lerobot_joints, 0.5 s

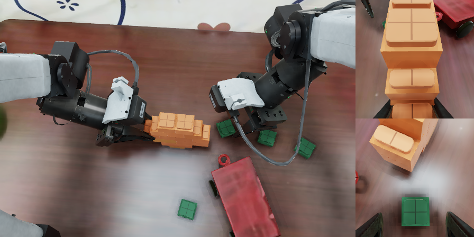R joints 12 109 67 -56 -33 -102, 271 -77 46, -22 51 -83, 92 39 -1, 58. L joints 0 101 46 -40 57 95, 242 87 55, -6 -84 -54, -100 5 2, 29. Camera 54 4 566, 39 5 -92, 6 -100 -3
{"right_j1.pos": 12.3, "right_j2.pos": 108.7, "right_j3.pos": 66.6, "right_j4.pos": -55.6, "right_j5.pos": -33.2, "right_j6.pos": -102.3, "right_grip.pos": 59, "left_j1.pos": -0.4, "left_j2.pos": 101.1, "left_j3.pos": 45.7, "left_j4.pos": -40.3, "left_j5.pos": 57.5, "left_j6.pos": 95.3, "left_grip.pos": 30}

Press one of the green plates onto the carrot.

{"right_j1.pos": 14.0, "right_j2.pos": 112.2, "right_j3.pos": 62.9, "right_j4.pos": -49.9, "right_j5.pos": -33.4, "right_j6.pos": -100.4, "right_grip.pos": 59, "left_j1.pos": -0.4, "left_j2.pos": 101.1, "left_j3.pos": 45.7, "left_j4.pos": -40.3, "left_j5.pos": 57.5, "left_j6.pos": 95.3, "left_grip.pos": 0}
